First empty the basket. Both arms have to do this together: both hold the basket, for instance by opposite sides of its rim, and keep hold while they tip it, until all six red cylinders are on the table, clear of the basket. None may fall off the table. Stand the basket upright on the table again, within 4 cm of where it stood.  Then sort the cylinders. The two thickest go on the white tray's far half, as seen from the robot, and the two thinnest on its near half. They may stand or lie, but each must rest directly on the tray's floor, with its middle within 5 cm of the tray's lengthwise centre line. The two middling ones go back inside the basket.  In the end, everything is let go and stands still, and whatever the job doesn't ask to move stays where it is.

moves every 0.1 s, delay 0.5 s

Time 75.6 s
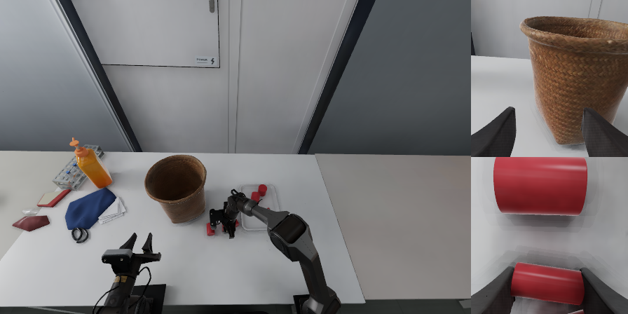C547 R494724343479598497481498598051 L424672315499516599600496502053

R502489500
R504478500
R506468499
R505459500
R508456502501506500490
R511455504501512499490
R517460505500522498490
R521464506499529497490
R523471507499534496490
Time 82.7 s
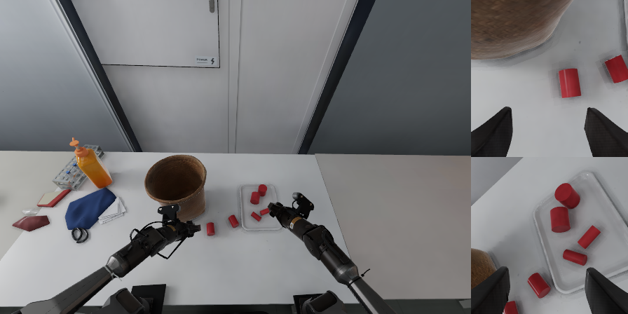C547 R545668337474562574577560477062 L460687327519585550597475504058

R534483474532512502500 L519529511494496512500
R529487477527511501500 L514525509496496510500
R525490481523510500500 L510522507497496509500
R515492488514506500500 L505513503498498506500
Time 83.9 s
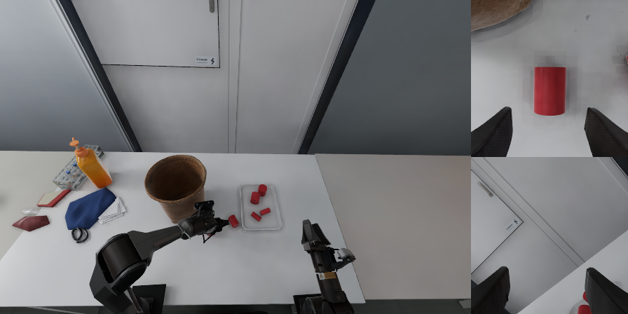C547 R568655319492488599570570514062 L478707336496595530599499517058

hold
hold
hold
L502514505
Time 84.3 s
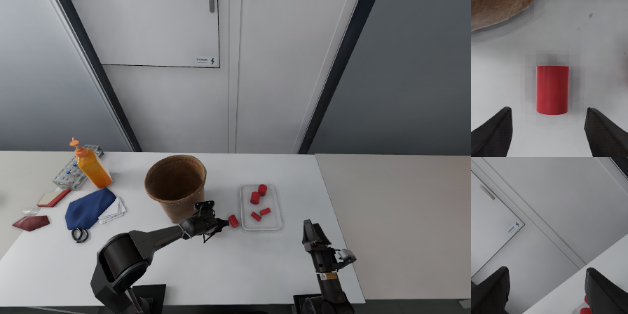C547 R569654319493486599570570515062 L477707335494595529599501517059

L503527509
L503534512
L502534513
L499528511
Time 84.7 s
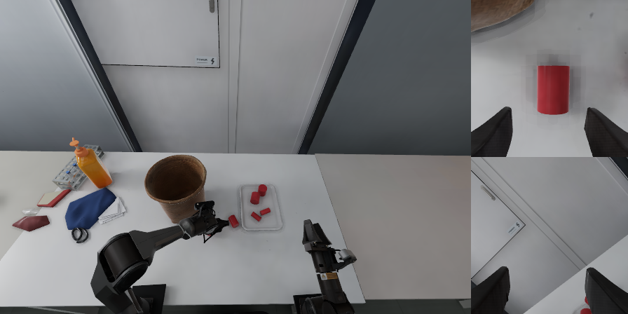C547 R569654319493486599570570515062 L477707335494595529599502517059

L497523509
L497514505
L498507503
L498503501
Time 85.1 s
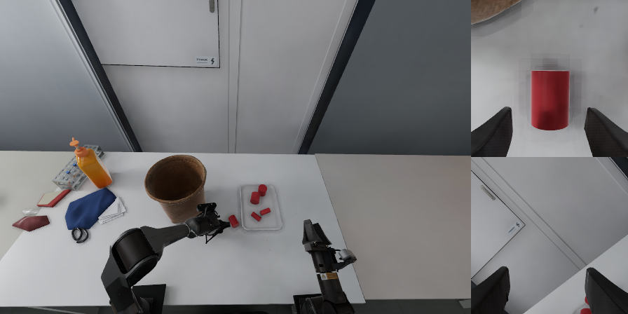C547 R569654319493486599570570515062 L478715337492596529599503516059

L497502501
L497502501
L497502501
L498501500
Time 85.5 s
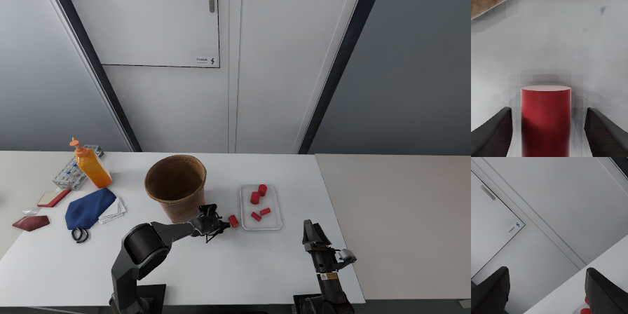C547 R569654319493486599570570515062 L478722340493595529599503516059

hold
hold
hold
L500500500500499500460
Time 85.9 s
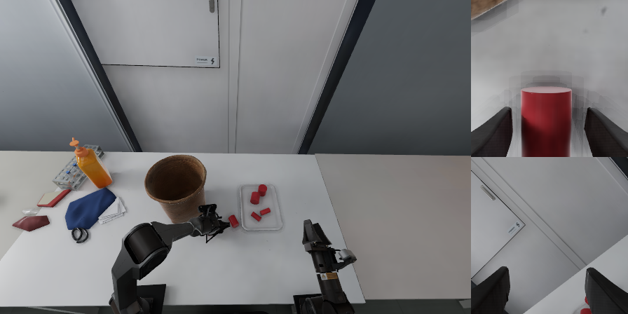C547 R569654319493486599570570515062 L478722340493595529599502516059

L500500500500499500460
L500500500500499500460
L500500500500500500466
L500500500500500500466
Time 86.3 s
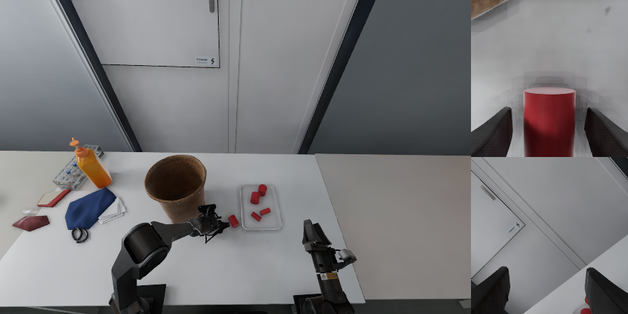C547 R569654319493486599570570515062 L478723340493595529599502516059

L500500500500500500466
hold
hold
hold
